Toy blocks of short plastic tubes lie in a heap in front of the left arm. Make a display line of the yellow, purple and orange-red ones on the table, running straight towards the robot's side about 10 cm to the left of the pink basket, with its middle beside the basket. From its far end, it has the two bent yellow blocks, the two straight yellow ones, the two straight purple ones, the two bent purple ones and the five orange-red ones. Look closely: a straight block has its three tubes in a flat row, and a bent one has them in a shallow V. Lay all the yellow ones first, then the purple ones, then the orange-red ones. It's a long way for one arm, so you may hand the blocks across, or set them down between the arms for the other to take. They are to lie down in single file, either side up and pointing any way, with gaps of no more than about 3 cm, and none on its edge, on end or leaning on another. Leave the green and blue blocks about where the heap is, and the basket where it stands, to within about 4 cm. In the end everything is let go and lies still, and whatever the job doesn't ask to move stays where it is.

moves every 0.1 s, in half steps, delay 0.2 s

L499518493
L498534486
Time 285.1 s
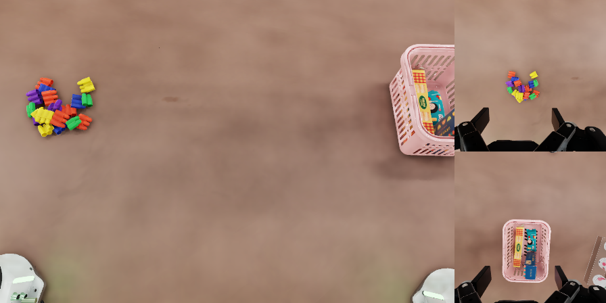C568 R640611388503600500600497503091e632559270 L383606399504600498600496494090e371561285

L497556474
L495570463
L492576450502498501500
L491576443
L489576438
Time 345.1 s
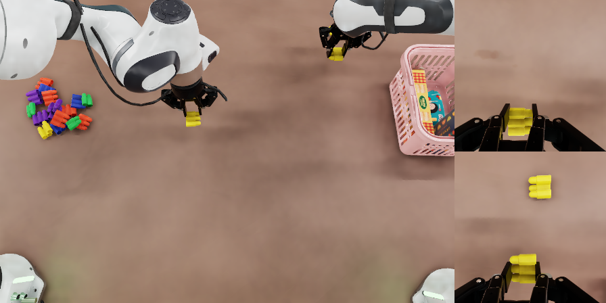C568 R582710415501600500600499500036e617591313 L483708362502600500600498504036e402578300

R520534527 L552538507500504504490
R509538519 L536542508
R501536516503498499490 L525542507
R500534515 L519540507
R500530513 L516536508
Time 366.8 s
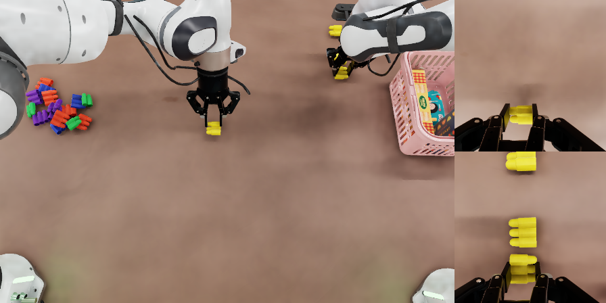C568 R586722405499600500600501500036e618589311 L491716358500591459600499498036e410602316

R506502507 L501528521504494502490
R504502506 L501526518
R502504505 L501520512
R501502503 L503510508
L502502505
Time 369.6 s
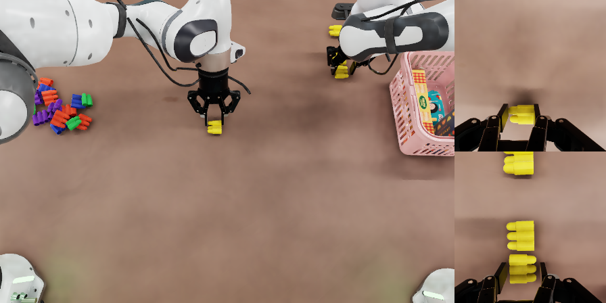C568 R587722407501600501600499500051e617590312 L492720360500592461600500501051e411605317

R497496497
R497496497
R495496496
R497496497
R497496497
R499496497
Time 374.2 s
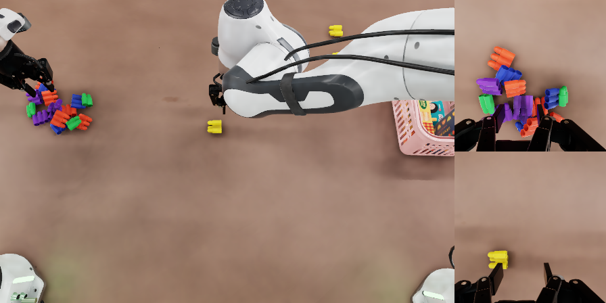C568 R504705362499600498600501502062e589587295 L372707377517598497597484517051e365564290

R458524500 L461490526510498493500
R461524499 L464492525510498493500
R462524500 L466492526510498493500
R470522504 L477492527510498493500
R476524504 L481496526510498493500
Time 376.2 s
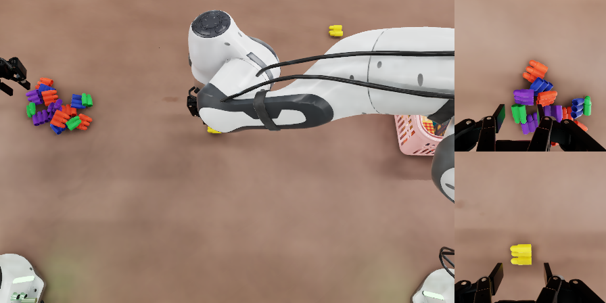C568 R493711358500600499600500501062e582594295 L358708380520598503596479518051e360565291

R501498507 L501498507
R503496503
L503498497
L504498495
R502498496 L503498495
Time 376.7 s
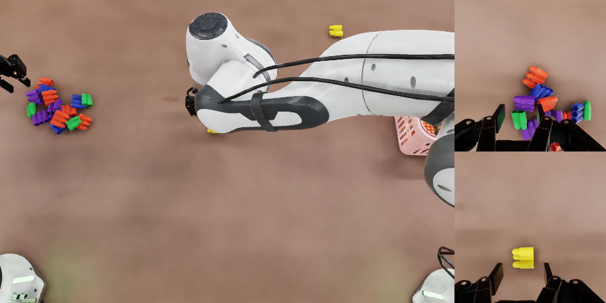C568 R492711359500600500600500501062e581595295 L357708382521598504596479517051e360566293

R503498497 L503498495
R503498497 L503498495
R503498497 L503498495
R503498497 L502498496
R503498497 L502498496
R503498497 L501498498
R503498497 L501496498
R503498497
R503498497
R503498497
R500510500 L500510504503502497500
R496524505503498499500 L499522511503506493500
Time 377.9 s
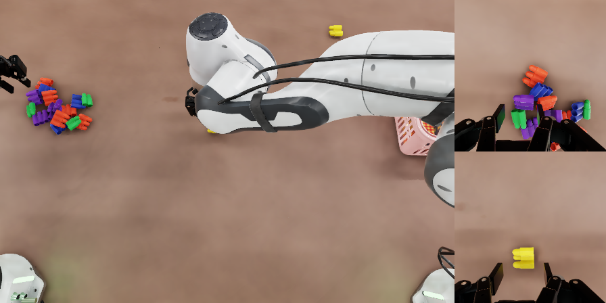C568 R492711359500600500600500501062e581595295 L358709382521598503596479517051e360566293

R495540506 L501534512505506494500
R493552506 L500548513503506495500
R490556507 L502552514
R490558507 L503552517
R490550507 L505546513
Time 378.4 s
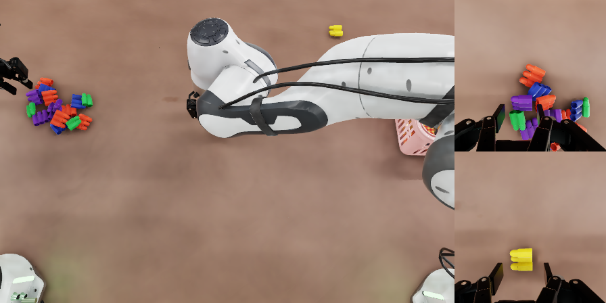C568 R493715359501600501600499502062e580596295 L359712381525597503596475514051e359567294

R489542504497500501500 L506538507501498498500
R489528504 L503528508
R489518506 L498520508
R488514508 L495516511
R488512508 L494514513
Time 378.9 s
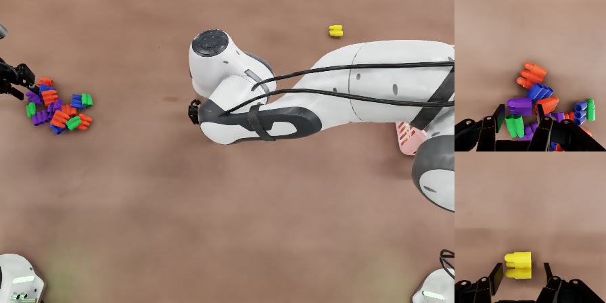C568 R493721358501600501600499502062e579599296 L360716381527596502595473514051e358569297

R488512508 L494514513
R488512508 L494514513
R488510508 L495514511
R489508506 L498510508
R492504503498500499460 L499506506500500500460
R496500498498500499460 L500502504500500500460
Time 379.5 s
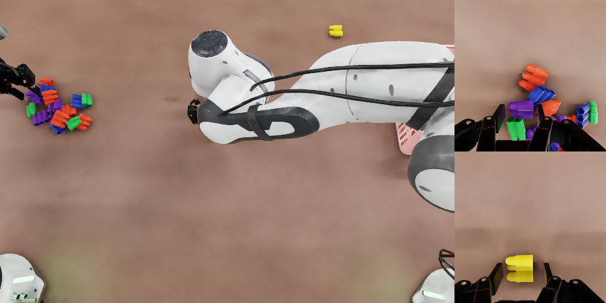C568 R492722359500600501600500501062e579600297 L360718382526596504595474514051e357569298

R500496496498500499460 L499498502500500500460
R503494493498500499460 L501498498500500500464
R505494494498500499464 L499498497499500502464
R507496494499500497464 L500498496499500502464
R508496497499500497464 L500498496
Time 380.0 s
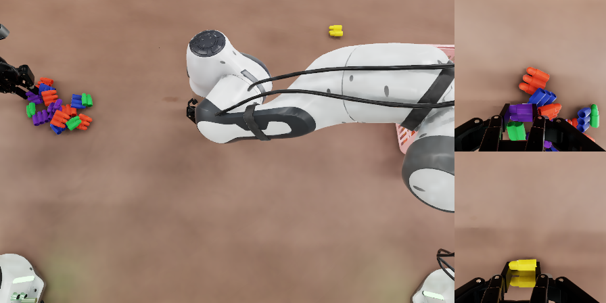C568 R491723359500600501600500501036e578602297 L360718383526596504595473514036e357570299

R507494499 L500498496
R504494500 L500498496
R504496500 L500498496
R503496499 L500498496
R503486499 L500490496
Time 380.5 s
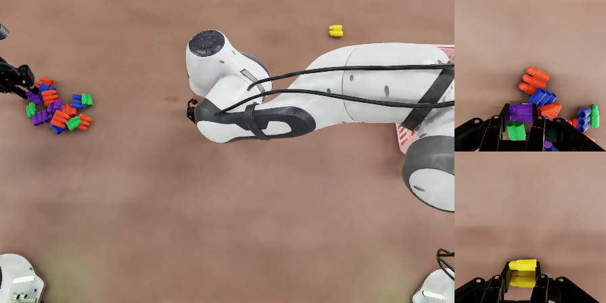C568 R491723359501600500600499501036e578601297 L360718383526596504595473514036e357570299

R503478499 L500484496
R503462499 L500470496
R503448499 L500456496
R503432497 L500438496
R503418497 L500424491
R504414495 L499414488
R503412493 L497412488
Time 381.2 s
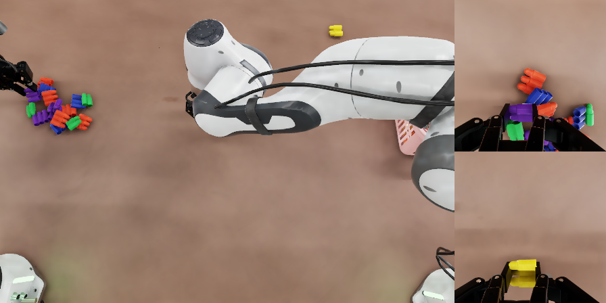C568 R491713360501600501600499501036e580597296 L360713384526596505595473514036e358568296

R503440493 L495434487
R502470492 L492458483
R502496492 L491482482
R502510492 L491494481
R500512491 L491498481
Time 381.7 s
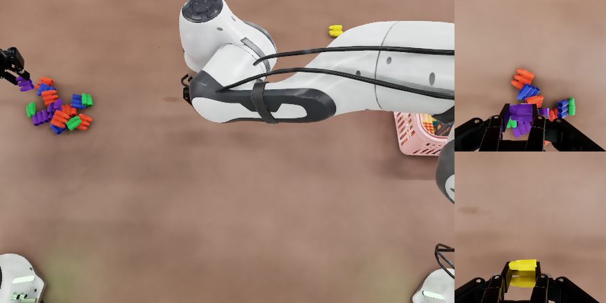C568 R492701360502600502600498501036e582592294 L361702385527596506595472514036e360564290

R500512491 L491498481
R499510493 L493496486
R496506494 L496494489
R493502497 L501494494
R494500499 L502494496
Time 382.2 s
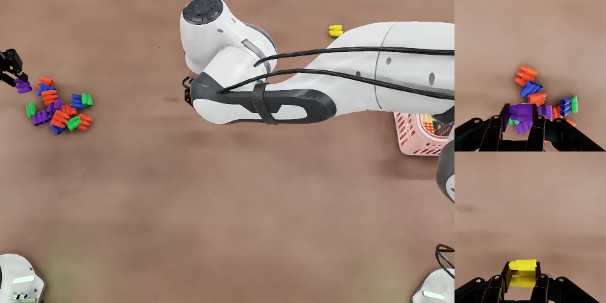C568 R493702359502600500600498501036e582592294 L360703383526597503596474514036e360564290

R493500501 L502496496
R497500503
hold
hold
hold
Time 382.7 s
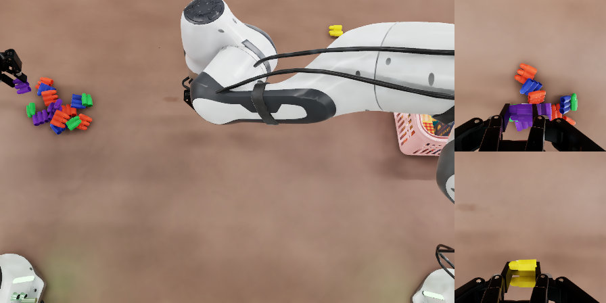C568 R492702359501600500600499501036e582592294 L360702382525597503596474514036e361563289

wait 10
R516502512 L522502499
R532504526 L546504495497502501490
R552504540 L572504492496502500490
R565504550 L590506487495502502490
R571500551 L595504485494504504490
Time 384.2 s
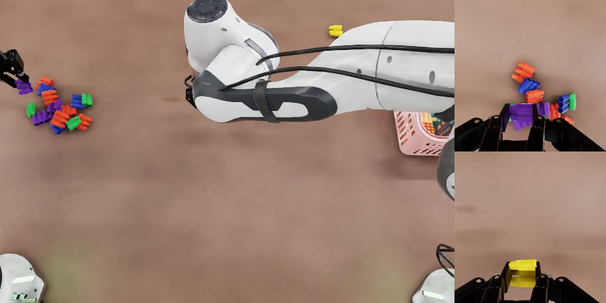C568 R494703362501600500600499502036e584592295 L364702381526597502596474514036e362563289

R573496547 L593504484493504506490
R572494544 L591502485493502506490
R571492542 L589502484491502505490
R571492542 L588504481491502505490
R571494542 L588504481489504504490
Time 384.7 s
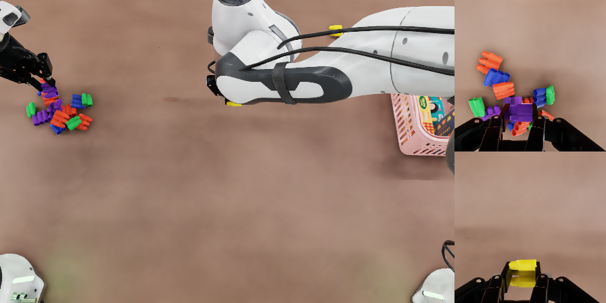C568 R507705373501600500600499501036e588591299 L382703379523597496597478513036e366563289

R571494542 L589504484489504504490
R569494541 L590506487489504504490
R569494541 L592506492489504504490
R568494543 L595508495488504503490
R568494543 L597510501486504502490
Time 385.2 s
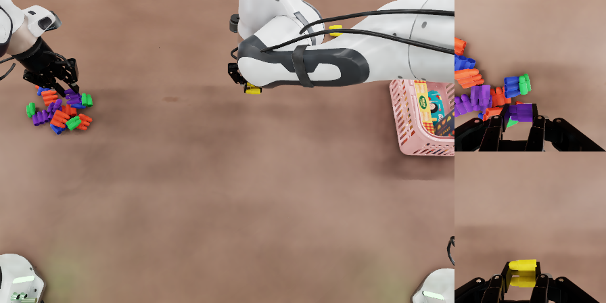C568 R520706383501600500600499501036e593590301 L399703374519598490598482511036e371564290

R568494543 L598512503486504502490
R568494543 L598514503485504504490
R567496542 L599516504485504504490
R566496544 L600516502485504504490
R565498546 L602516503486504502490
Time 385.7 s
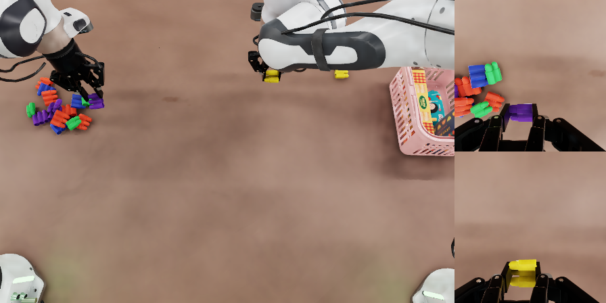C568 R533706392501600500600499501036e598590304 L415703370515597482599486510036e375566293

R564500547 L602516503486504502490
R561502548 L602514503483504503490
R561502550 L603514501483504503490
R559504554 L605514502483504503490
R557506557 L605516502486504502490
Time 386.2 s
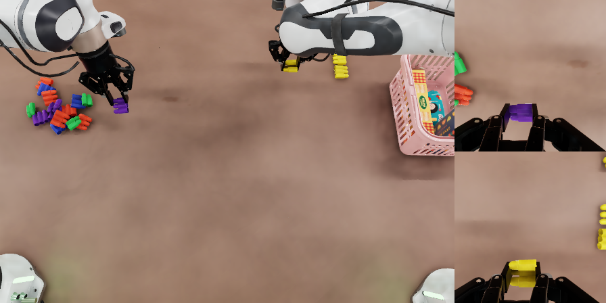C568 R547706401501600500600499501036e603590307 L432704368511596473599491508036e381570299

R555506561 L605516502486506502490
R553508562 L606516501486506502490
R553510562 L607516501485504504490
R555510561 L607516501485504504490
R555510561 L609518502486504502490
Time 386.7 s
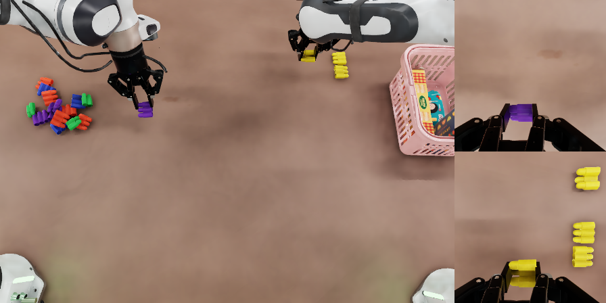C568 R559707410500600501600500501036e607592310 L449705365507594466600495505036e387576305

R556508559 L610518500486504502490
R556508559 L610518500487504500490
R557508557 L608518500487504500490
R559508558 L610516500487502500490
R559510558 L610518500487502500490
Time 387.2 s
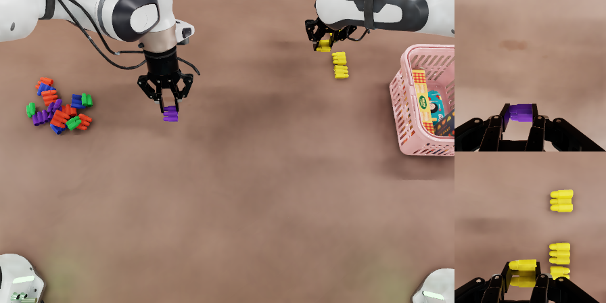C568 R573708421500600502600500501036e612597315 L468706362503591459600498503036e397586311

R558512560 L611520499487502500490
R554522558 L609526498488502501490
R548528553 L604532500489502499490
R530526540 L581530502492502498490
R515534529 L561542506495500497490
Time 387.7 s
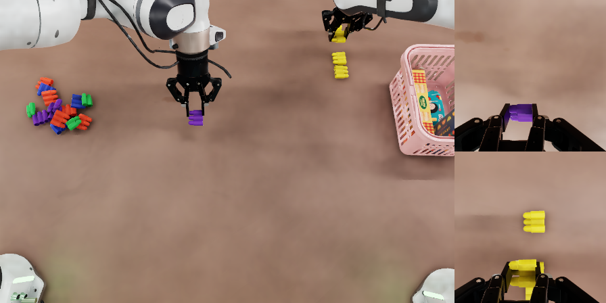C568 R584710429500600501600500501036e615603319 L483707360500589454600501501036e405596315

R504536520498502499490 L544546509
R500534513 L533544509
R499532511 L527542508
R499526511 L523540506
R499522513 L520536505
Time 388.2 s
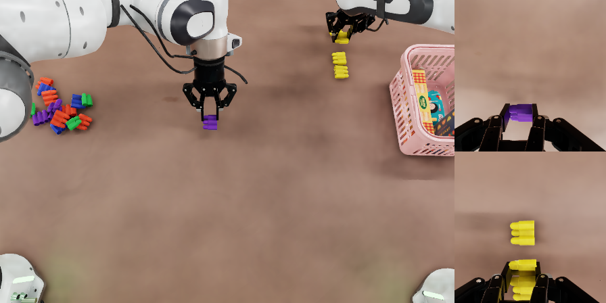C568 R587717432500600500600500501036e616609322 L489714360499588453600501501036e410605317

R498520514 L520534505
R498514514 L519526507
R496514514 L520526505
R497516512 L520528505
R495518511 L519532502497500497490
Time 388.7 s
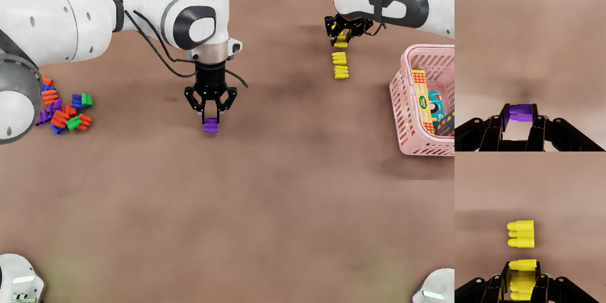C568 R587720432500600500600500501036e616611323 L489717360499588452600502501036e411608318

R495516511 L520530505
R495512511 L520526505
R495508511 L519520507
R497504512 L519516507
R497502512 L518514504
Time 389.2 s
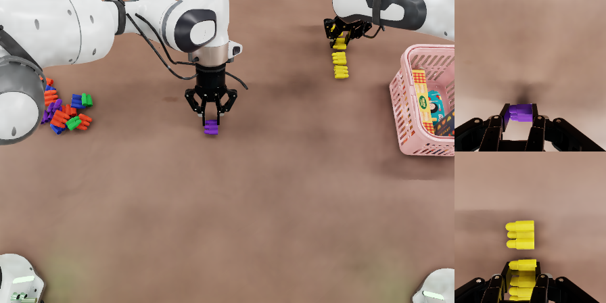C568 R587722432500600500600500501036e616612323 L489719360499587451600502501036e411610318

R496502509 L518512504
R497504505 L514512502
R499504502 L511510501
R500502500 L506506501
hold
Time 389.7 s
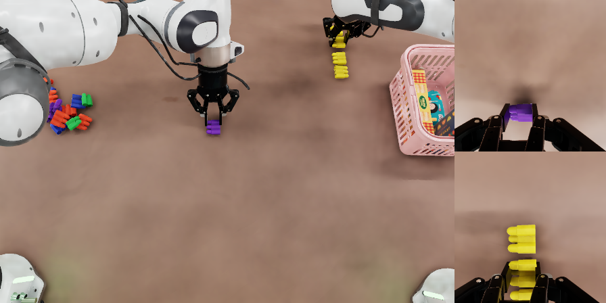C568 R586722433500600501600500501036e615613323 L491721360500587451600501501036e412612319

R502496496
R503498495
R503498495
R503498495
R500498496
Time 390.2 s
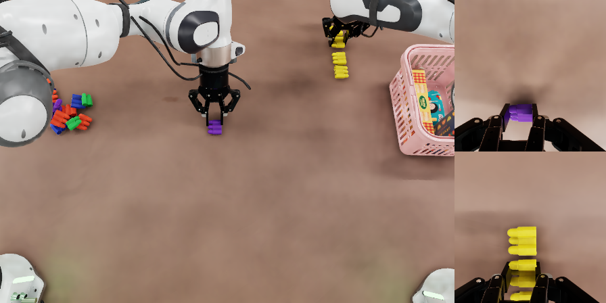C568 R586723433500600501600500501036e615614324 L492721361500587451600500501036e412613319

R499498497
R499496497
hold
hold
hold
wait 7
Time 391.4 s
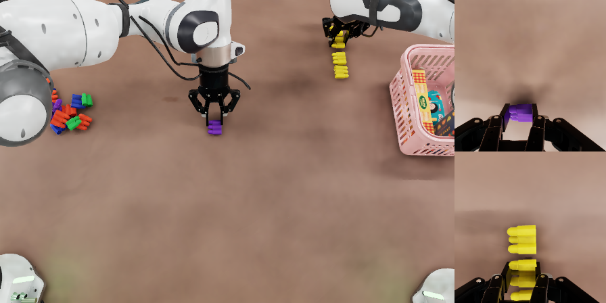C568 R586722433501600501600499500036e615614323 L492721361500587451600500501036e412613319

hold
hold
R501500498498500499515
R501498498498500499515
R500498500500500500515 L498500499500500500515
R501496503500500500508 L500498500500500500515
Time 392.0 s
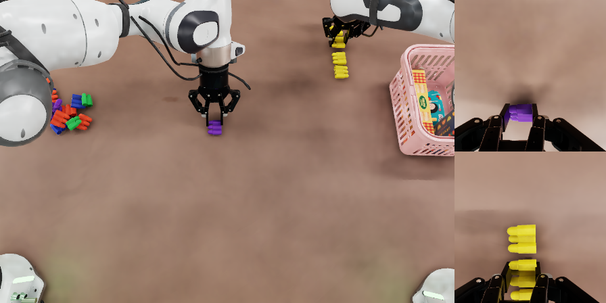C568 R586722433501600500600499500043e615614323 L492721360500587451600500501036e412613319

L500498500500500500515
L500498500500500500510
hold
hold
hold
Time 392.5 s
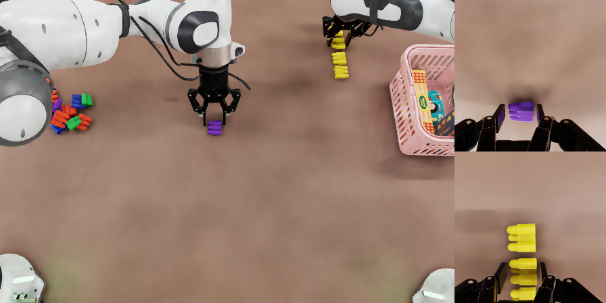C568 R586721433501600500600499500051e615613323 L492721360500587451600500501051e412613319

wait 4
R499480502 L499478513
R499460502 L500456524
R488436492 L482440534503502499500
R478420481 L468430540
R458430463499500502511 L443442533505508498500
R440450444499498502511 L423456524505512498500
R429476430497498501510 L407476510507516499500
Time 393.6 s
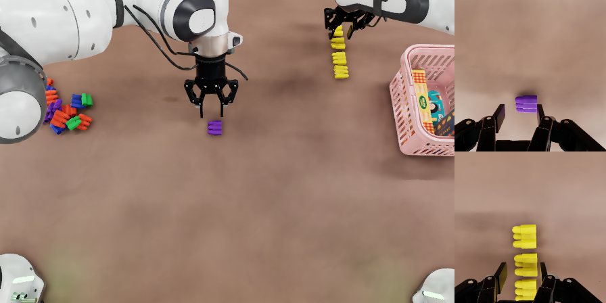C568 R583710433501600501600499500057e614608321 L487712366501587452600498499051e409608319

R426492422 L400488498507518499500
R428502422 L398496492511522496500
R430504428 L398498492513524495500
R431504430 L397496490515524496500
R432502433 L397494490516526494500
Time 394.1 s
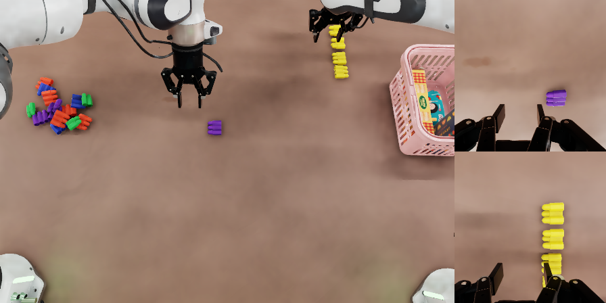C568 R570708422501600498600499501062e610601317 L472710368498589454599496488051e401599318

R432500433 L396494491516526494500
R432500433 L396494491516528494500
R432500433 L397494494517528492500
R434500434 L399492495517530492500
R433498436 L399492495517530492500
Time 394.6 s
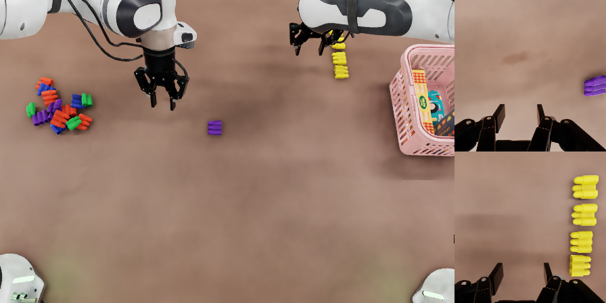C568 R556708410501600498600499501062e605596312 L453710367494592460595493470051e393587313

R435498437 L399490495519530493500
R435498437 L400490498519530491500
R434500438 L400490498519532491500
R434500438 L400490498519532491500
R434500438506500501500 L400488498519532491500
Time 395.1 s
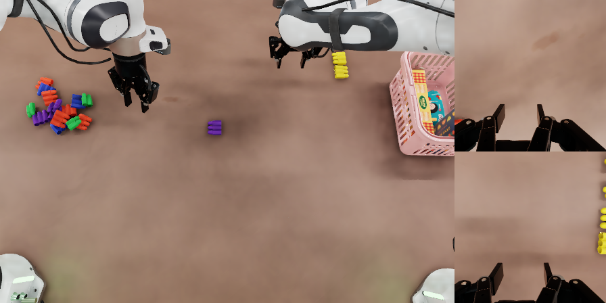C568 R542708399501600497600499500062e600592308 L435710367493595469587491451051e385577307

R434500438506500501500 L402488498519532491500
R436500439506500501500 L401486500519532491500
R435500441506498501500 L401486500519530491500
R437500442507498499500 L400486502519530491500
R436500444507498499500 L402484503519530493500
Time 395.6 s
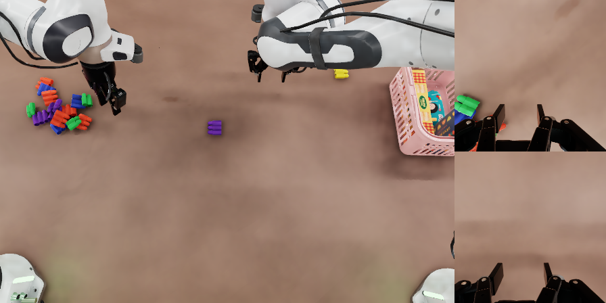C568 R528708387500600497600500500062e595591304 L417710366493597479573490433051e378569299

R436500444507498499500 L402484503519528493500
R435500446507498499500 L401484505519528493500
R437498446507498499500 L400484506519526493500
R436498448507498499500 L398482506518524495500
R435498450507498499500 L400482506518524495500
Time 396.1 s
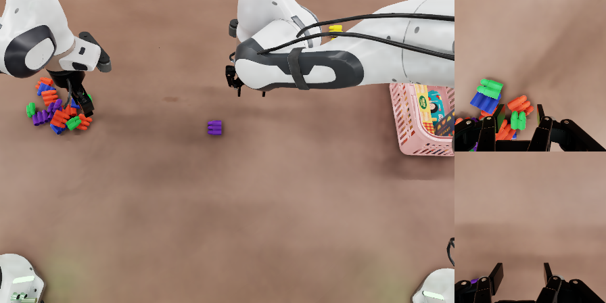C568 R514708376500600497600500499062e590591300 L400710366496599487558492419051e373564291

R434500452507498499500 L400482506516522494500
R436500457507496499500 L406482507516518494500
R453502474507496499500 L432482508513510495500
R458506481507498499500 L444484507511506494500
R465510486505498498500 L456486508511506494500
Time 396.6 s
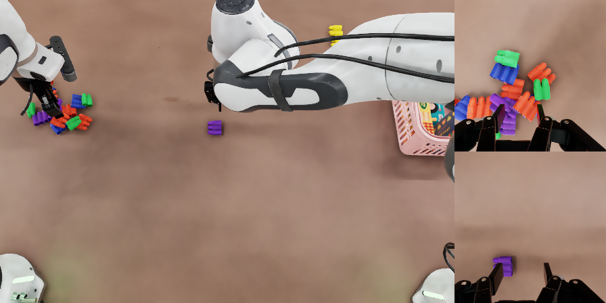C568 R502707364500600497600500500062e586591296 L381710365497600494544496410051e369562286

R466512488505498498500 L460486510510504493500
R467514491505498498500 L462486511509502495500
R475514497505498498500 L473484512509498495500
R479518501 L479486512509498495500
R483520503 L482490511509498495500
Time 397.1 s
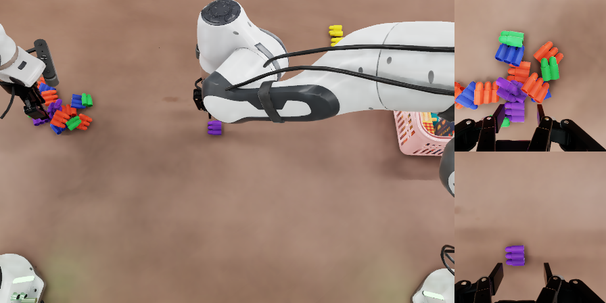C568 R496707360500600498600500500062e583591294 L374711365498600496539497408051e367561285

R483522503 L482492509508498497500
R479524501 L480494510508496497500
R478524501505498498500 L479496512506496496500
R477522502505498498500 L479496512506496496500
R482520505505498498500 L483496514506496496500
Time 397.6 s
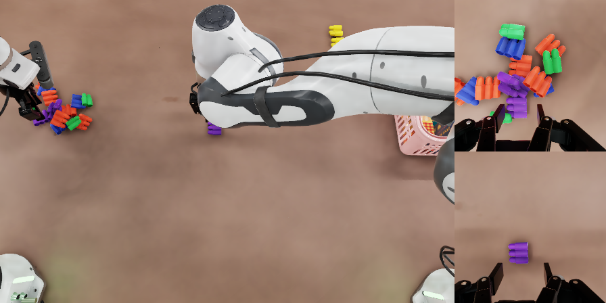C568 R494709358500600498600500499062e582592294 L371712365498600497537497407051e366561285

R487516509505498498500 L489494515506496496500
R490514511505498498500 L493494515506496496500
R492512512505498498500 L495494515506494496500
R492510512505496498500 L497492516506494496500
R492510512505496498500 L497492516506494496500
